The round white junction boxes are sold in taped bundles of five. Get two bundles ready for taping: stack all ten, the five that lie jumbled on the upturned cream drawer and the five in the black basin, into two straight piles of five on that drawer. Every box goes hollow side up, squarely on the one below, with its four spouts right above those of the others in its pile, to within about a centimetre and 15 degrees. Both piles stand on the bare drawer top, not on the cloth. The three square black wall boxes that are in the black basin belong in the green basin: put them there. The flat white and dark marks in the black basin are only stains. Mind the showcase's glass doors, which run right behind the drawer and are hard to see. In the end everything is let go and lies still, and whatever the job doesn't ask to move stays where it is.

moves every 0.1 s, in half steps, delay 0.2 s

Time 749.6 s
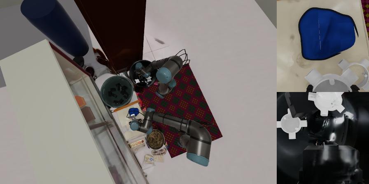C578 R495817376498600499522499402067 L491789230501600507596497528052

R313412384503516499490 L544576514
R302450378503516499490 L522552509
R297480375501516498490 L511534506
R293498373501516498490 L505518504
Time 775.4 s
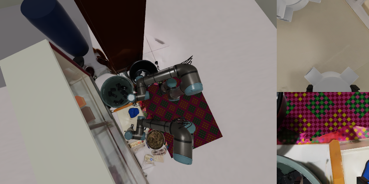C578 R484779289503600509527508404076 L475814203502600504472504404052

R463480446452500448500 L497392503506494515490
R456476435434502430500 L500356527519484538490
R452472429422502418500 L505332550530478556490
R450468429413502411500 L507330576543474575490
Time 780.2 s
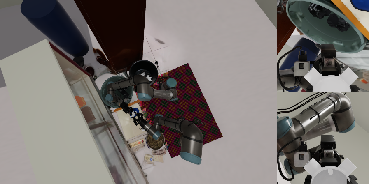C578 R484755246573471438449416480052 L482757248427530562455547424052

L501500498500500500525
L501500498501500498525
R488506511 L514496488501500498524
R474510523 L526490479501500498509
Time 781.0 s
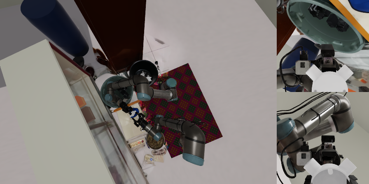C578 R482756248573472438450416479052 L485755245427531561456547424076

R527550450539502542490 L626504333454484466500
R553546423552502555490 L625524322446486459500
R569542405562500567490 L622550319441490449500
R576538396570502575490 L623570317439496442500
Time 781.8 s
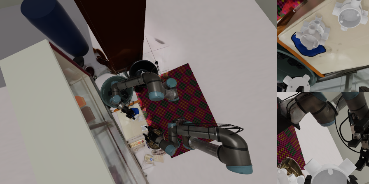C578 R490767236574527439485417446052 L512760206439571536473524407076

R577542393586504598490 L617574328472506436500
R575550392587504600490 L608562344482502446500
R575568392587504600490 L584546378490498461500
R574582390585504601490 L565534405494496473500
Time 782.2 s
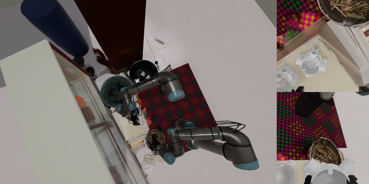C578 R500772223556571458514441420052 L526771184464590523476514404076

R562598407574504589490 L541522438497496482500
R553610423562504579490 L524514464499498489500
R536604449543504556490 L513508481
R523590470526502536490 L505504491
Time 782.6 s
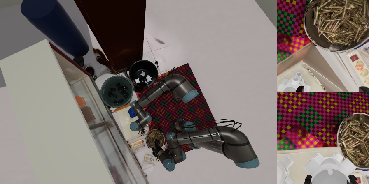C578 R510782211521597489529483406052 L535775171476595519479514403076

R511564485515502520490 L503504497
R506540494508500509490 L501502498
R503524499
R500514500
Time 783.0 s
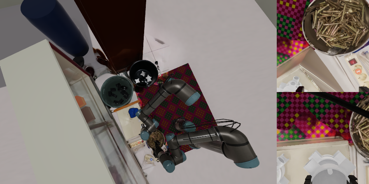C578 R513793206503600503530502405052 L536776170478596519480515403076

R500508500
R500506500
hold
hold
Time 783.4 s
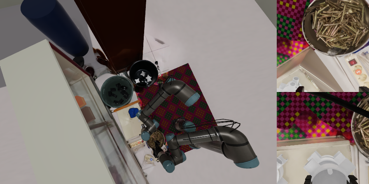C578 R513795206502600504530503405052 L536776169478596519480515403076

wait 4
R501504503502502501490
R501510503506502500490
R503518503506502500490
R503524503
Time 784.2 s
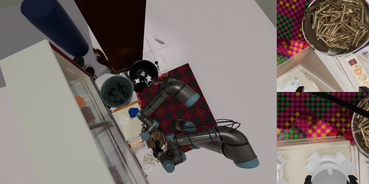C578 R513796206502600504530504405052 L536776170478596519480515403076

R500520500
R500518500
R500512500500500500525
R500510500500500500525
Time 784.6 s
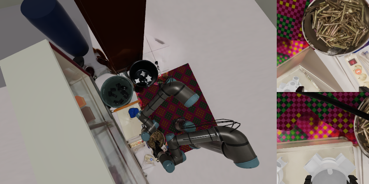C578 R514798206502600507529506405052 L536776170478596519480515403076

R500506500500500500525
R500504500500500500525
R500486500500500500523
R499468497500500500506
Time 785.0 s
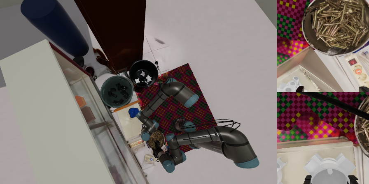C578 R514799206502600507529506405061 L536776170478596519480515403076

R499440502
R497412503500502500500
R500408540500506500500
R502412578500510500500
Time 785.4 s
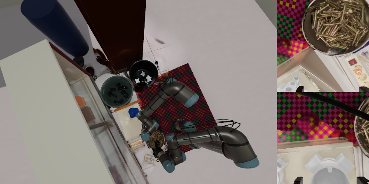C578 R514797206502600507529506405076 L536776170478596519480515403076

R505428632500514500500
R512444674501518498500
R515462705501522498500
R518476723499526497500
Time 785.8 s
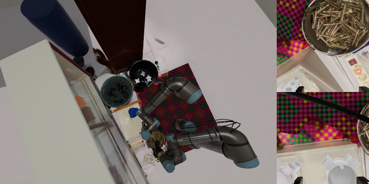C578 R514787215503600507526506404076 L536776170478596519480515403076

R519490731499530497500
R520500734499532497500
R520510734499534497500
R520516734501536498500
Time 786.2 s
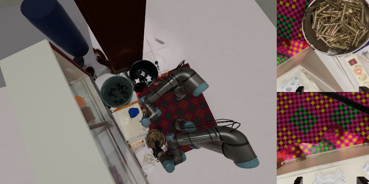C578 R515783241504600507515506401076 L536776170478596519480515403076

R520526734501538498500
R520532734501538496500
R521540732501540496500
R521546732499540496500
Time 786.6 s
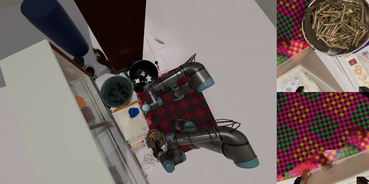C578 R517785269507600506501506400076 L536776170478596519480515403076

R522552730499540497500
R520558728499540497500
R521566726501540498500
R522570724501540496500
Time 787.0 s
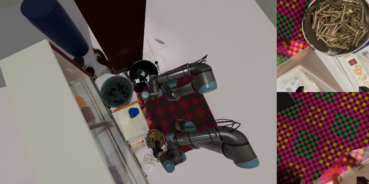C578 R519790297509599505484506401076 L536776170478596519480515403076

R520576723501540496500
R520582721501540496500
R521586719501538498500
R521592717501536498500
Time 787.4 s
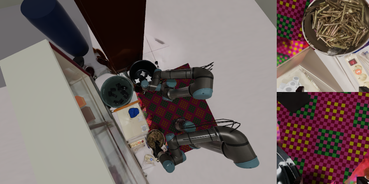C578 R521799325511599503468507406076 L536776170478596519480515403076

R521596717501534498500
R522600716499532497500
R521602711499530496500
R521604707499528497500
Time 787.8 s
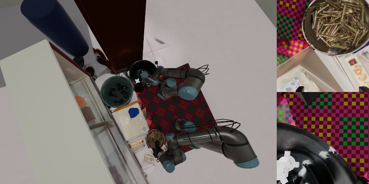C578 R523809351512599502454507412076 L536776170478596519480515403076

R519594685501524498500
R517584668501520498500
R513568633501514498500
R510552604501510498500
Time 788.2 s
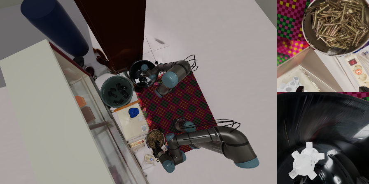C578 R525822375514599499443507418076 L536776170478596519480515403076

R507534570500506500500
R503520543
R500510525
R499504515
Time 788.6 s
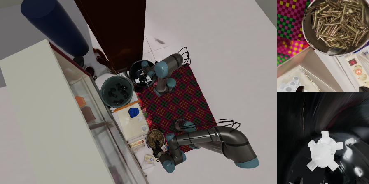C578 R526829388514599499440508421076 L536776170478596519480515403076

R499502508
R498500506
hold
hold
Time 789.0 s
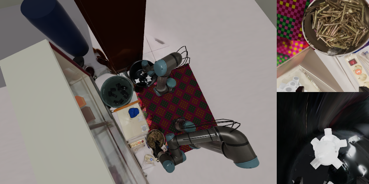C578 R526830391514599499439508421076 L536776170478596519480515403076

hold
hold
hold
hold
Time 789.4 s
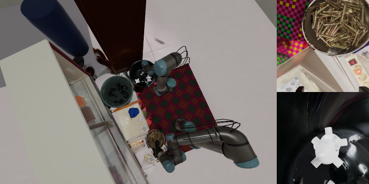C578 R526829391514599499439508421076 L536776170478596519480515403076

R511514493
R519526487
R537550476
R553570467
R552588469
R547598473
R534588480
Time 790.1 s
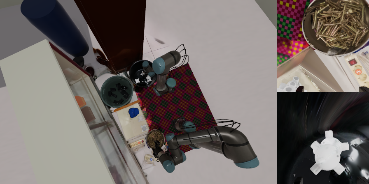C578 R530835389514599499439508421076 L536776170478596519480515403076

R525576487
R518558491
R512546496
R509540497
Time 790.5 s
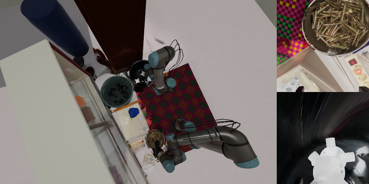C578 R534845387514599499439508421076 L536776170478596519480515403076

R508536496
R507530498
R505526497
R505518497
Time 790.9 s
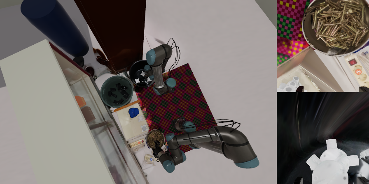C578 R535850386514599499439508421076 L536776170478596519480515403076

R503510499
R503506499498500499460
R503506499498500499460
R502504501500500500460
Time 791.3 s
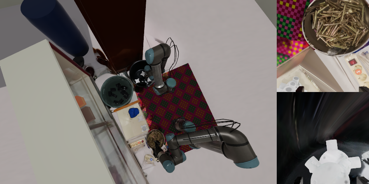C578 R535853386514599499439508421076 L536776170478596519480515403076

hold
R500502500500500500460
R500502500500500500460
R501500498500500500460
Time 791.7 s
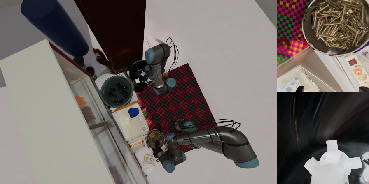C578 R536853386514599499439507421052 L536776170478596519480515403076

R501500498500500500460
R498484499
R496468499
R492436499496498499490
R488410498492498498490
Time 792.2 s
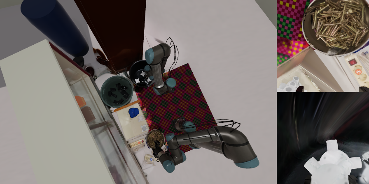C578 R536853386514599499439507421052 L536776170478596519480515403076

R481388481481494494490
R473374466471492491490
R463368433458488486490 L494498517499502504500
R453366407447484483490 L489494532500504506500
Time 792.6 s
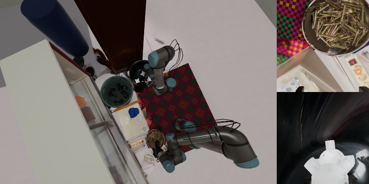C578 R534844386515599495440505420052 L536776170478596519480515403076

R442366376432480478490 L473488575502510513500
R434366354420476474490 L461480613502514520500
R427366337407472470490 L445472657507516530500
R422366325397468466490 L434468689512518540500
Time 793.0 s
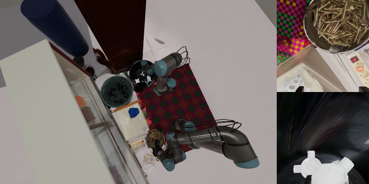C578 R529829376523594476445492417052 L534775173476595519477514404076

R420368320390466462490 L427464710521514547500
R421370318385464460490 L425460722527512553500
R418372320383464460490 L425458728537510554500
R417376321383464460490 L427456731545508555500
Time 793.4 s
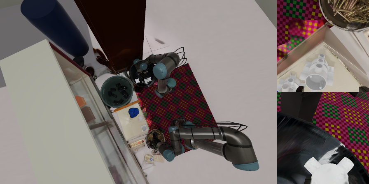C578 R519813355539573444453464419052 L526772194463590525469514406076

R415376321381464459490 L427454731553510551500
R414378320383464460490 L429454729560510549500
R410378319385464460490 L431454730562512543500
R409380316388466461490 L431456730565514538500
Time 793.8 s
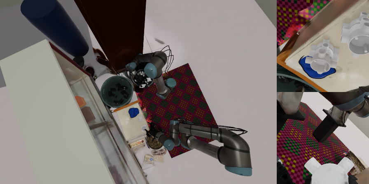C578 R510798334559532426457435438052 L516767221445573541462521410076

R408382318397468462490 L430460727563518531500
R409384321404472464490 L429466725559520526500
R418394339421476470490 L428480702550518521500
R425406356435482474490 L429494679539518515500
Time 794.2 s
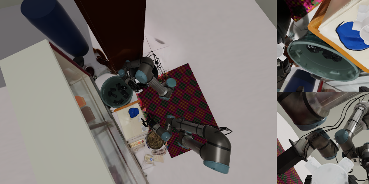C578 R499783312572486432452419466052 L507761249437550560452536420076

R442426386453486483490 L441506636527512509500
R457442412466490487490 L450512601517508506500
R472464443480494491490 L466512565510504503500
R484478465489496496490 L477508537
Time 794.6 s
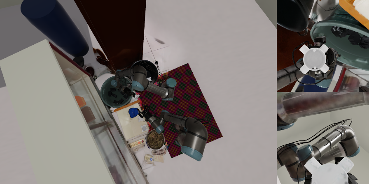C578 R490772295574460446446417486052 L498760271439534572444546431076

R491490482494498498490 L487506519
R497496491 L495502509
R499498496 L496502505
hold
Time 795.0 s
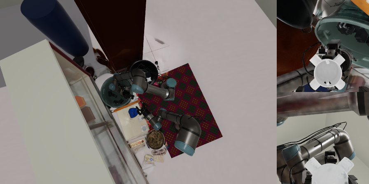C578 R487768289574455450444418490052 L495761277440531573443547433076

hold
hold
hold
hold
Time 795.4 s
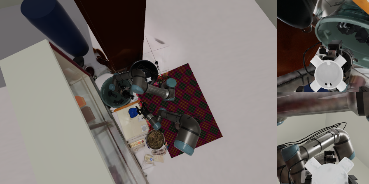C578 R487768289575455451444418490052 L494761277440531574443547433076

hold
L494510513
L487520525502502501500
L471532549
L459542569504504501500
L454540571
L455536567
L464526551
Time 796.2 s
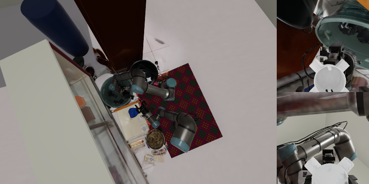C578 R487768289575455451444418490052 L491764282440530574442548434076

L473518537
L482512524
L489506513
L493504508500500500460
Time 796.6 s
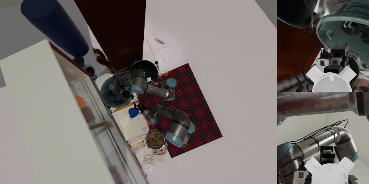C578 R487768289574455451444418490052 L487768289441529575441548435076

L496504505498500499460
L499502504498500499460
hold
L499500502500500500460
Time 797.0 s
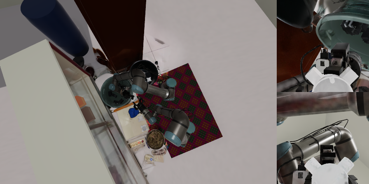C578 R487768289574455451444418490052 L486769290441529575441548435071

L500498500500500500460
L500498500500500500460
L500498500500500500460
R498500499500500500525
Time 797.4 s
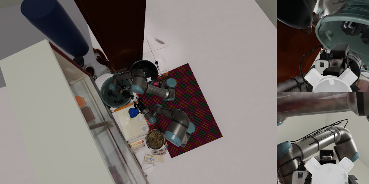C578 R487768289574455451444418490052 L486769290441530575442548435052

R497500501500500500525
R497500501500500500525
R497500501500500500525
R485508508500500500524 L511494487
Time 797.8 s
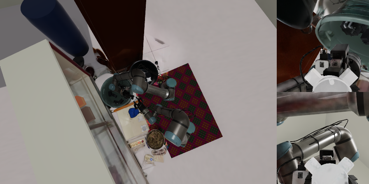C578 R487768289575455451444418490052 L486769290441530575442548435052

R474516517500500500507 L522488471
R450534536503502503500 L541476438494494485490
R429550555506502506500 L558468407488488473490
R437574589519508525500 L556466386481480456490
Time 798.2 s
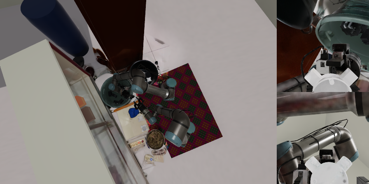C578 R485769290575455451444418490077 L486768289441530575442548435052

R451592617531512542500 L554468374474474443490
R482604644546518566500 L544476371469468435490
R508608662557522582500 L538484371464466429490
R527596669566526593500 L534496370462462424490
